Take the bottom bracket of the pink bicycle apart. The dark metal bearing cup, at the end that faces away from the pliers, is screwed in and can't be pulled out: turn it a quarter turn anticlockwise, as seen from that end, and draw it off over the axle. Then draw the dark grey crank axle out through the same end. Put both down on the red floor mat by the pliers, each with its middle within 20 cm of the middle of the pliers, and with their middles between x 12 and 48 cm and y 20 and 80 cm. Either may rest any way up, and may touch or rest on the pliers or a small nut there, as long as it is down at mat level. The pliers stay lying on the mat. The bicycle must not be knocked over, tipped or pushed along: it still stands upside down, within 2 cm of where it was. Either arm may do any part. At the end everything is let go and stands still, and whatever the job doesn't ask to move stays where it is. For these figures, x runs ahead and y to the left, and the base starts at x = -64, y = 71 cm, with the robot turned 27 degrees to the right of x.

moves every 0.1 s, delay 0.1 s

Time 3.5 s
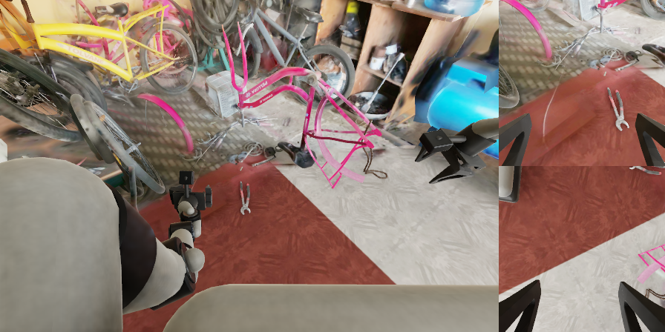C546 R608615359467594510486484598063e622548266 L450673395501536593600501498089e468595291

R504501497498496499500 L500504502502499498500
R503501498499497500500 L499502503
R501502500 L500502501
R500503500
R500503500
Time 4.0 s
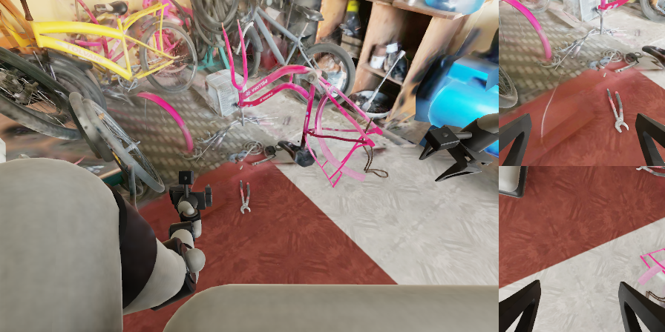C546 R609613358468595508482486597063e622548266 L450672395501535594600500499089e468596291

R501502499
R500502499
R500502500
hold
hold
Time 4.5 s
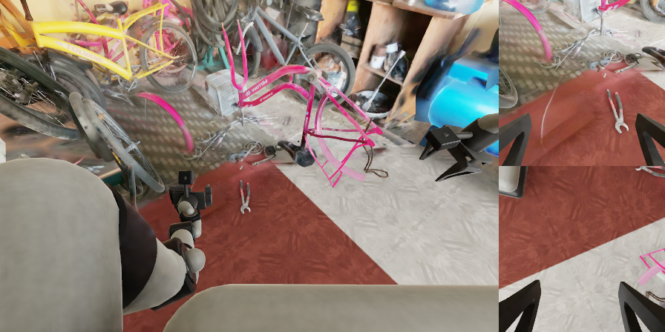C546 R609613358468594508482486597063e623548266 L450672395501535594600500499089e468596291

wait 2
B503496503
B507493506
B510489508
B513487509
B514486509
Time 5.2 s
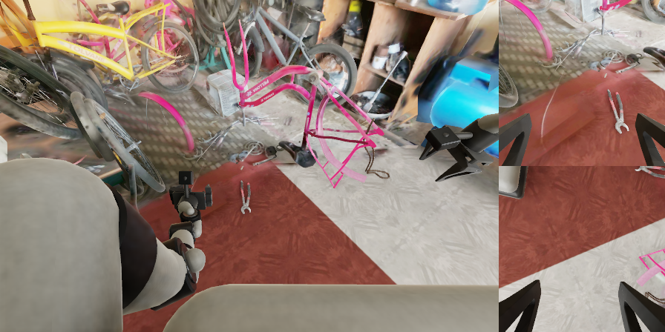C546 R609613358468594508482486597063e622548266 L450672395501535594600500499089e468596291

B514486509
B514486509
B514486510
B514486510
B514486510
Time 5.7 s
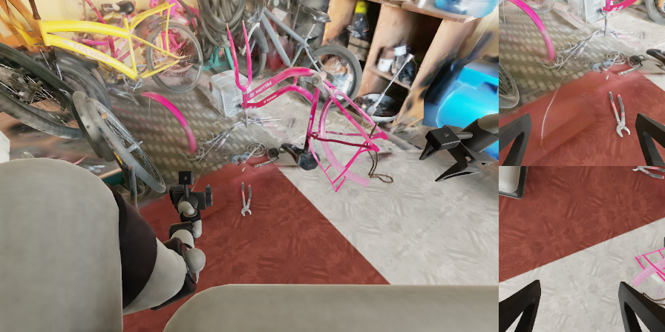C546 R609613358468594508482486597063e622548266 L450672395501535594600500499089e468596291

B514486510
B514485509
B514485509
B514485509
B514486509
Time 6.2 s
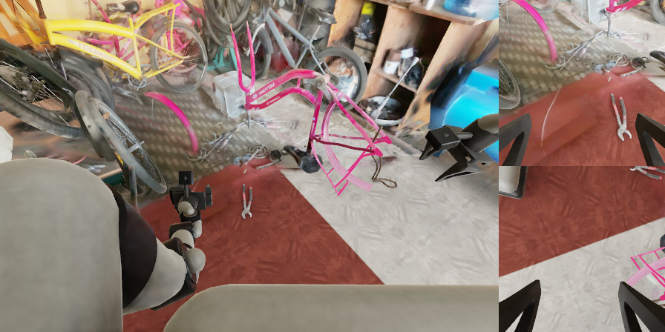C546 R609613358468594508482486597063e622548266 L450672395501535594600500499089e468596291

B514486510
B514486510
B514486510
B514486509
B514486509
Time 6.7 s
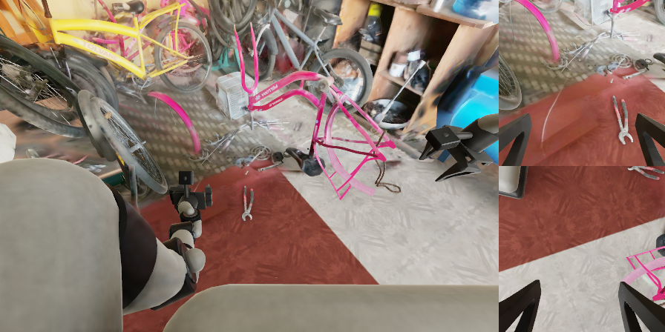C546 R609613358468594508482486597063e622548266 L450672395501535594600500499089e468596291

B514486509
B514486509
B514486510
B514486510
B514486510
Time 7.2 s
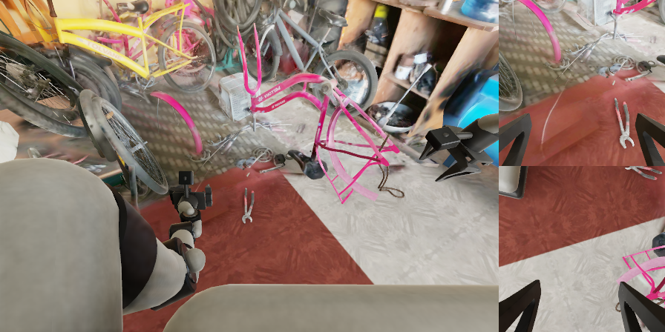C546 R609613358468594508482486597063e622548266 L450672395501535594600500499089e468596291

B514486509
B514485509
B514485509
B514485510
B514486510
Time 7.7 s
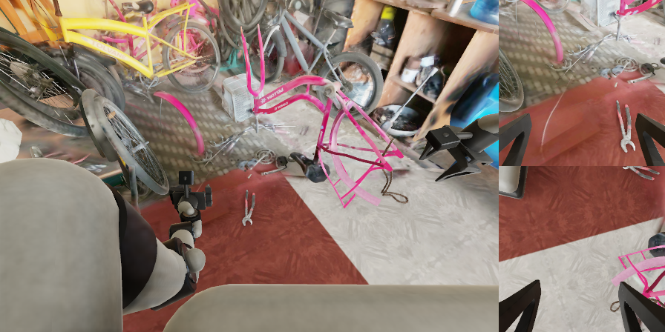C546 R609613358468594508482486597063e622548266 L450672395501535594600500499089e468596291

B514486510
B514486510
B514486509
B514486509
B514486509
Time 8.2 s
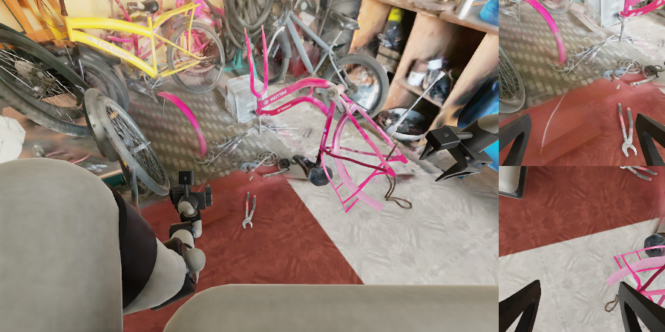C546 R609613358468594508482486597063e622548266 L450672395501535594600500499089e468596291

B514486509
B514485510
B514485510
B514485509
B514486509
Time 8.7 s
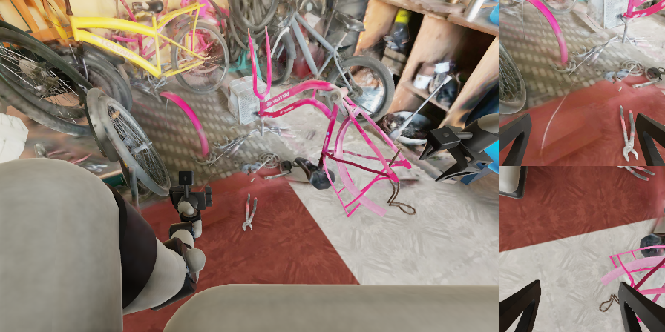C546 R609613358468594508482486597063e622548266 L450672395501535594600500499089e468596291

B513486509
B513486509
B513486510
B514486510
B514486510
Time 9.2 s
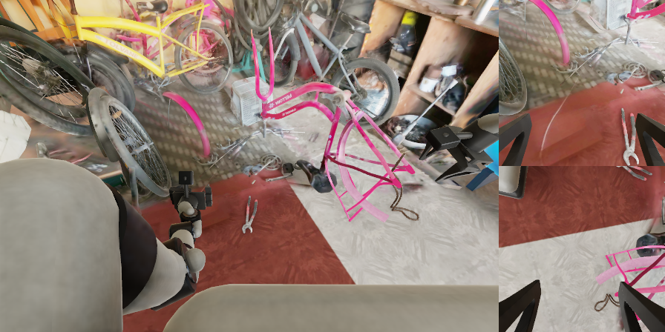C546 R609613358468594508482486597063e622548266 L450672395501535594600500499089e468596291

B514485510
B514485509
B514485509
B514485509
B514486510
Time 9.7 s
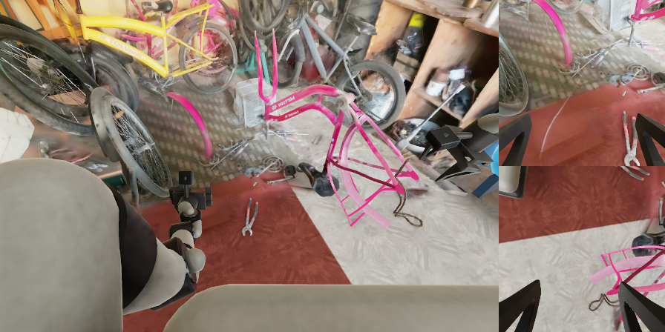C546 R609613358468594508482486597063e622548266 L450672395501535594600500499089e468596291

B514486510
B514486510
B514486510
B514485509
B514485509
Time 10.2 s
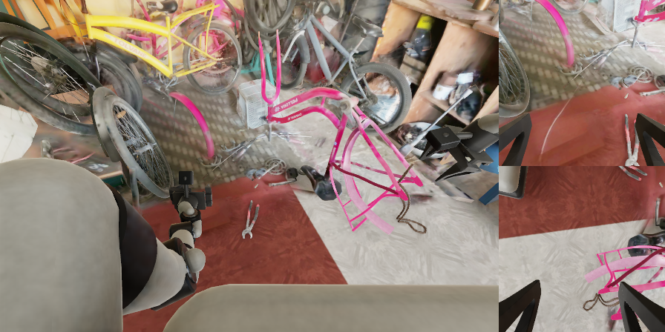C546 R609613358468594508482486597063e622548266 L450672395501535594600500499089e468596291

B514485509
B514486509
B513486510
B513486510
B513486510
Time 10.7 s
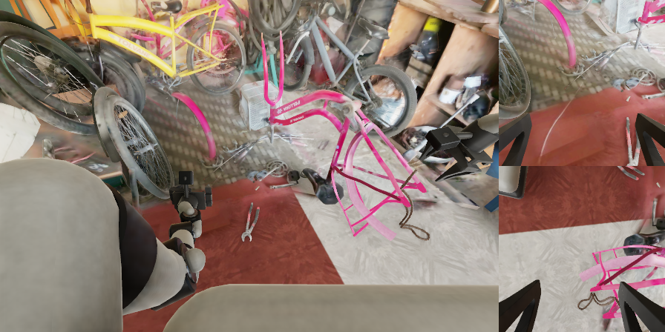C546 R609613358468594508482486597063e622548266 L450672395501535594600500499089e468596291

B514485509
B514485509
B514485509
B514485509
B514486510
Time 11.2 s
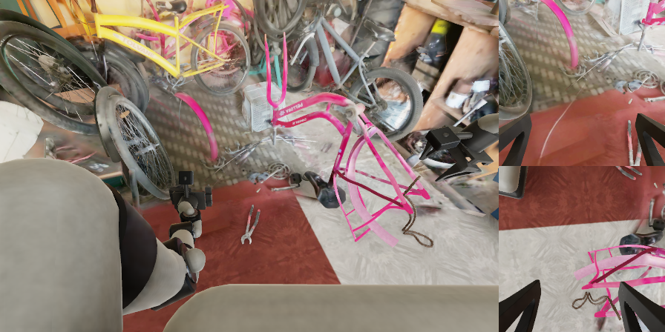C546 R609613358468594508482486597063e622548266 L450672395501535594600500499089e468596291

B514486510
B514486510
B513486509
B513485509
B513485509
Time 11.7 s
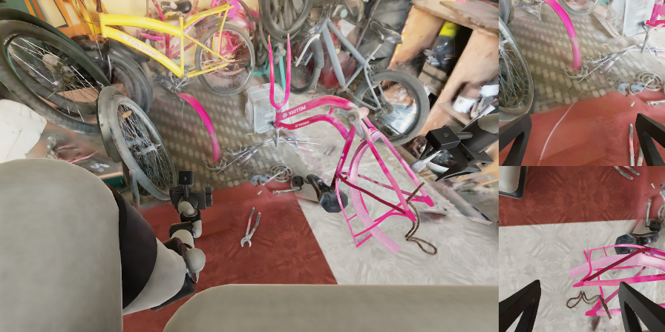C546 R609613358468594508482486597063e622548266 L450672395501535594600500499089e468596291

B514485509
B514486510
B514486510
B514486510
B514486509
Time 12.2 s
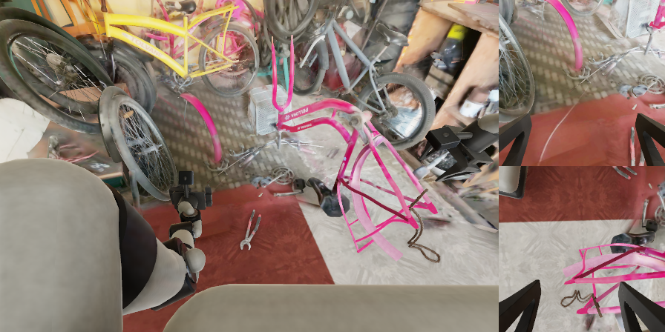C546 R609613358468594508482486597063e622548266 L450672395501535594600500499089e468596291

B514485509
B514485509
B513485509
B513485510
B513486510
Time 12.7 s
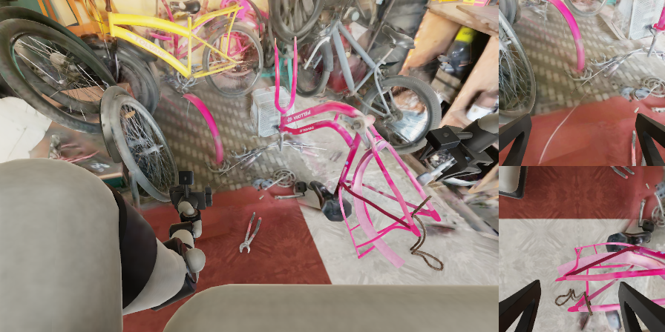C546 R609613358468594508482486597063e622548266 L450672395501535594600500499089e468596291

B514486510
B514486509
B514485509
B514485509
B513485509
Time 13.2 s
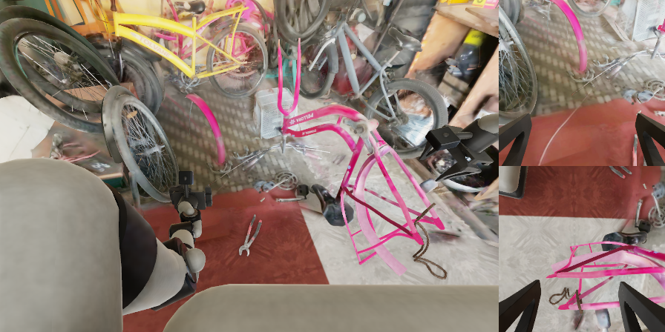C546 R609613358468594508482486597063e622548266 L450672395501535594600500499089e468596291

B513485510
B513486510
B514486510
B514486509
B514485509
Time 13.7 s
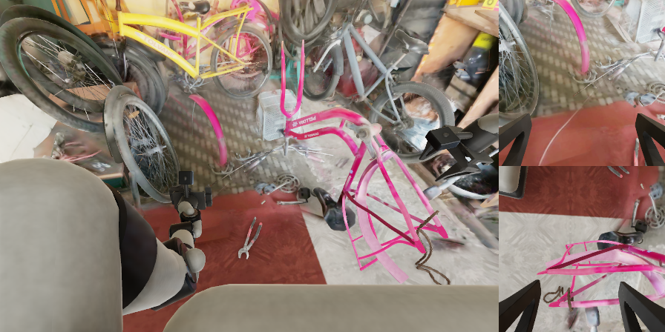C546 R609613358468594508482486597063e622548266 L450672395501535594600500499089e468596291

B514485509
B513485509
B513485510
B513486510
B514486510
